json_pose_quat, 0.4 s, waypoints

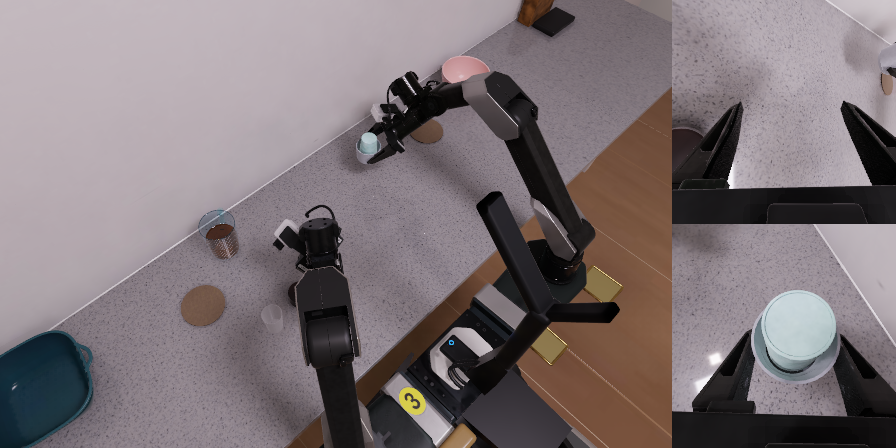R 498 -195 112, 33 75 -57, 91 -41 -2, 62. L 380 87 119, 67 -41 -62, 0 -83 55, 93. Camera -50 417 1024, 40 -37 -84, -67 -74 0
{"right": {"position": [0.498, -0.195, 0.112], "rotation": [0.256, -0.747, -0.478, -0.384], "gripper": 0.062}, "left": {"position": [0.380, 0.087, 0.119], "rotation": [0.268, 0.894, 0.103, 0.344], "gripper": 0.093}}

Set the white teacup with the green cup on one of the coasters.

{"right": {"position": [0.499, -0.316, 0.097], "rotation": [0.223, -0.782, -0.419, -0.403], "gripper": 0.055}, "left": {"position": [0.309, 0.144, 0.083], "rotation": [-0.014, 0.923, 0.149, 0.356], "gripper": 0.095}}
